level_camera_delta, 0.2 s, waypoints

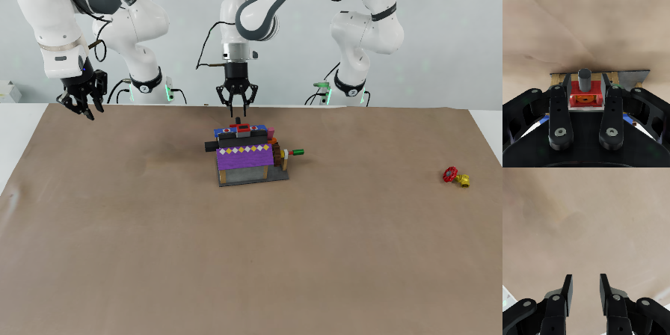R -390 601 626, -1 100 0, -50 -1 -87, 32. L -21 761 799, 6 81 -58, 100 0 9, 40. Camera 853, 2 80 60, 100 -3 0

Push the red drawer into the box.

R500500500500500500499 L499501496500499500499
